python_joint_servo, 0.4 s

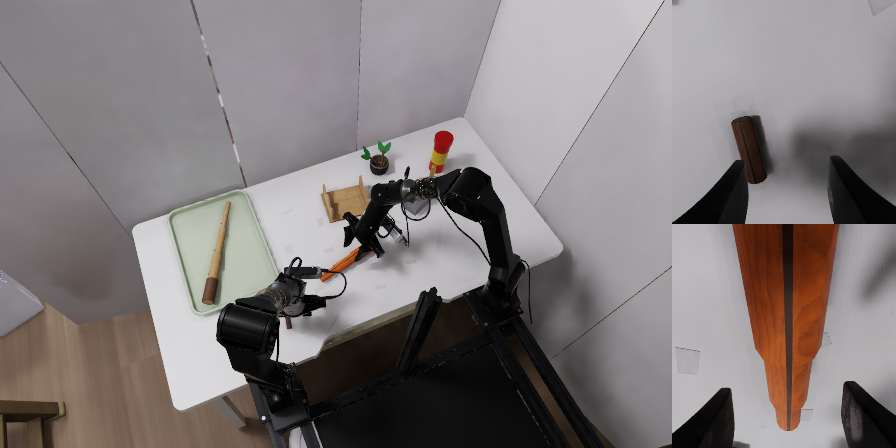R joints 32 117 -68 38 41 81, 280 -22 56, -10 43 -90, -97 -23 0, 49. L joints -38 82 -24 9 28 -25, 168 197 64, 14 -4 -99, -34 -94 -1, 37. Camera -333 279 1292, 49 -20 -85, -38 -92 -1
right.servo_j([0.566, 2.044, -1.179, 0.661, 0.721, 1.410])
right.gripper.move(0.049)
left.servo_j([-0.663, 1.436, -0.419, 0.151, 0.494, -0.438])
left.gripper.move(0.037)

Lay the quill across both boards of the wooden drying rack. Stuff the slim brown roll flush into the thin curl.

right.servo_j([0.566, 2.045, -1.180, 0.662, 0.720, 1.408])
right.gripper.move(0.050)
left.servo_j([-0.646, 1.373, -0.332, 0.192, 0.468, -0.581])
left.gripper.move(0.036)
